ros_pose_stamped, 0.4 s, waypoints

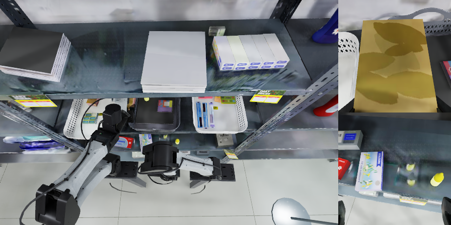R 127 18 255, 75 24 -62, 25 -97 -7, 95. L 280 177 521, 88 -10 -47, -11 -99 1, 52. Camera -125 -44 1241, 46 3 -89, 3 -100 -2
right_pose: {position: {x: 0.1273, y: 0.0184, z: 0.2553}, orientation: {x: -0.894, y: -0.100, z: -0.428, w: 0.086}}
right_gripper: {position: 0.0951}
left_pose: {position: {x: 0.2802, y: 0.1771, z: 0.5205}, orientation: {x: 0.855, y: -0.047, z: 0.515, w: 0.032}}
left_gripper: {position: 0.0517}

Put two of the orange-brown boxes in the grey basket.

right_pose: {position: {x: 0.1517, y: 0.0390, z: 0.1927}, orientation: {x: -0.898, y: -0.115, z: -0.419, w: 0.069}}
right_gripper: {position: 0.0960}
left_pose: {position: {x: 0.2768, y: 0.1273, z: 0.5214}, orientation: {x: 0.880, y: -0.016, z: 0.475, w: 0.013}}
left_gripper: {position: 0.0107}
